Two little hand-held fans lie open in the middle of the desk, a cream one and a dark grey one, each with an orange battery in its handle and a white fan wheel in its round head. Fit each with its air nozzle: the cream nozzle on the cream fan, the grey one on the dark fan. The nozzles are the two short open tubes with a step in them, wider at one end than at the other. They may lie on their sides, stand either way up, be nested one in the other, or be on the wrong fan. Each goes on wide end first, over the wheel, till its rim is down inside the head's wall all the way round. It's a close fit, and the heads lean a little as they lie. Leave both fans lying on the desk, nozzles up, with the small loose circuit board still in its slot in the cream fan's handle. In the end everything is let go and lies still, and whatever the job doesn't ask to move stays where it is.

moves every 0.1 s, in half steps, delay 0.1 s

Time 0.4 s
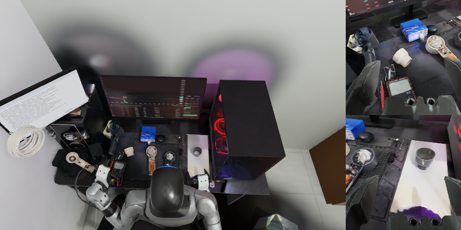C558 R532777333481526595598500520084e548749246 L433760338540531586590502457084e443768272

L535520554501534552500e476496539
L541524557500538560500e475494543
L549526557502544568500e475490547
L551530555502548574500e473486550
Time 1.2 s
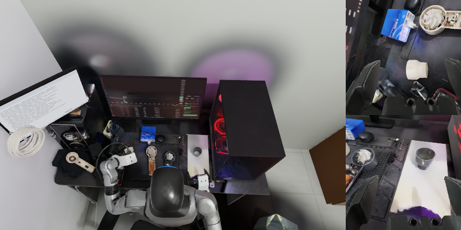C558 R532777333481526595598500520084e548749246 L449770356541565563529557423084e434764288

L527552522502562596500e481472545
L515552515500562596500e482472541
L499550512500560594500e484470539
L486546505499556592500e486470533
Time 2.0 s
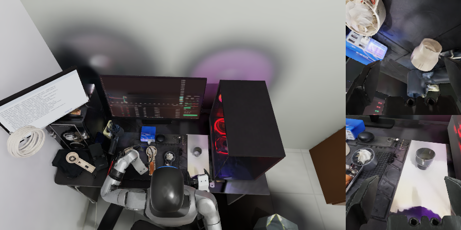C558 R532777333481526595598500520084e548749246 L449787359491588546421522443084e429754300

L462510504497528554500e493480514
L468502506498520540500e495484512
L478496507501512524500e498490508
L485492509503506512500e498494504
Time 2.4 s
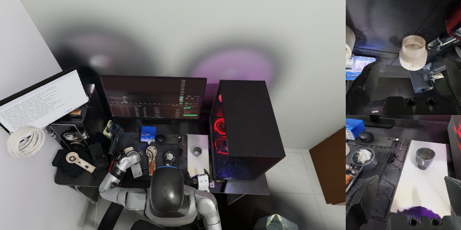C558 R532777333481526595598500520084e548749246 L443791358474585545409494458084e427752302

L491488512506502506500
L493488512
L495488512
L495486512
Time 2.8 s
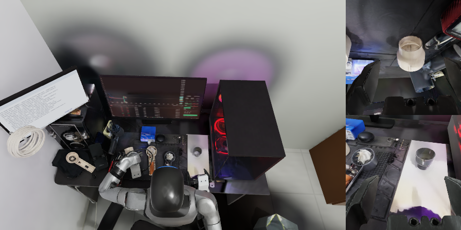C558 R532777333481526595598500520084e548749246 L442791358472584546409491460084e427751303

L495488510
L498492506
L498494504
L498496504
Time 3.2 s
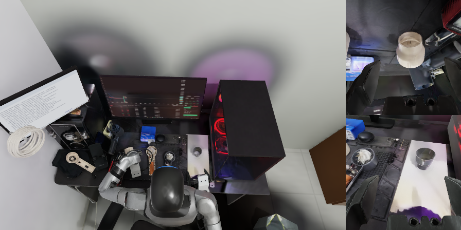C558 R532777333481526595598500520084e548749246 L442790359471583547409491460084e427751303

hold
hold
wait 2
L498510504500500500495
L496520508500498500495
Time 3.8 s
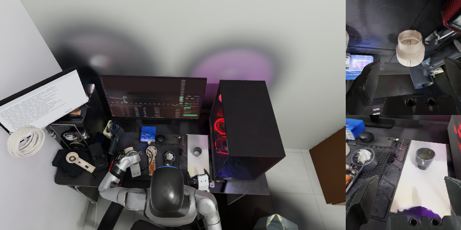C558 R532777333481526595598500520084e548749246 L442789359471583548409491460084e427751303

L491538514500498500484
L491554515500498500487
L489556515500500502490
L491554512
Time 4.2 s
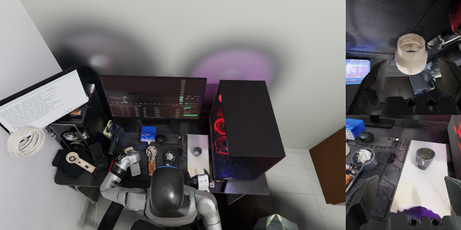C558 R532777333481526595598500520084e548749246 L440795362470582549409492458067e429753303

L494540506
L498528502
L500516500500500500460
L504510498500500498460
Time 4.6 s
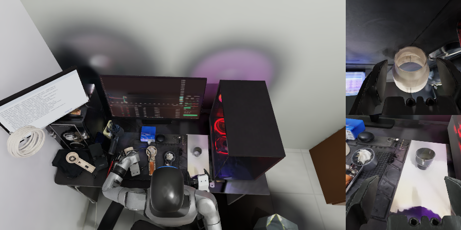C558 R532777333481526595598500520084e548749246 L438801364469582548410491458057e430754304

L506506496500500498460
L506508494498500500461
L506508494498500500461
L506508494498502498461
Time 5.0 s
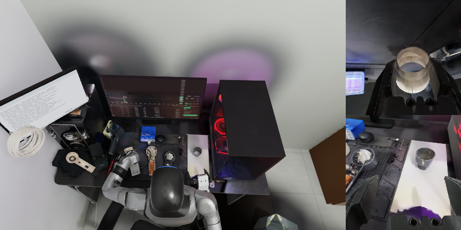C558 R532777333481526595598500520084e548749246 L438801364469582549410492458040e430755304

L506496494
L506484494496500496490
L508472492493494488490
L508460496493488480490
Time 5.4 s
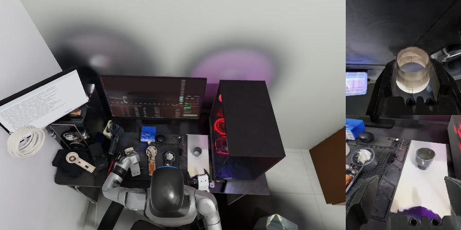C558 R532777333481526595598500520084e548749246 L439800363471583547410492458040e430754304

L512464499494486470490
L516472497492484463490
L516476497490480461490
L514476497490478461490e488478505
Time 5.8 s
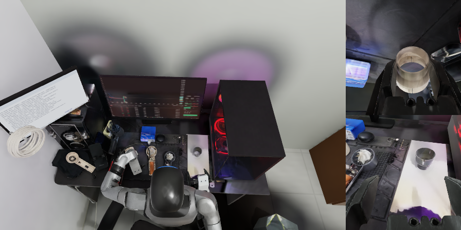C558 R532777333481526595598500520084e548749246 L442796362482590540413505451040e429752304

L514476497490478459490e488476503
L516478495488478459490
L524482493489480457490
L518478497490478459490
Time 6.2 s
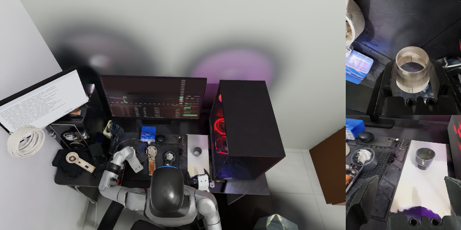C558 R532777333481526595598500520084e548749246 L445793360499595532423520439040e427750305

L514478497490478459490
L514480495490478459490
L514480495490478459490e488484493
L514480495490478459490e488482493
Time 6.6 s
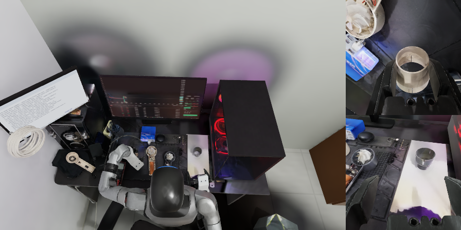C558 R532777333481526595598500520084e548749246 L449791359518595527437532429040e427749304

L516482495488480459490
L522482495489480457490
L516482495489480457490
L516480495489478457490
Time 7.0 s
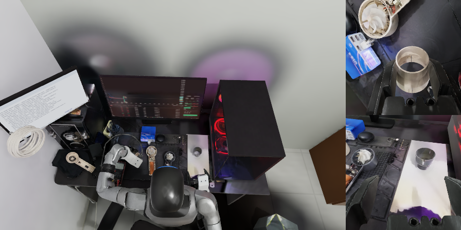C558 R532777333481526595598500520084e548749246 L451789357536590524455539420040e426748303

L518480497491480457490
L518480497491480457490
L516480497491478457490e495500488
L516480497488478459490e495498486
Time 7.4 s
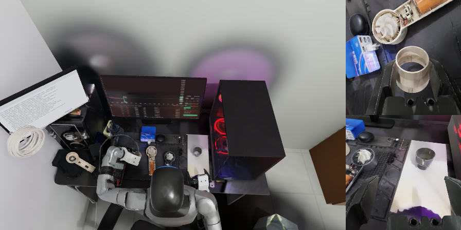C558 R532777333481526595598500520084e548749246 L455787356554581523475541412040e426749300

L516480497488478459490
L518482495489480457490
L516482497491480457490
L516478501493478457490
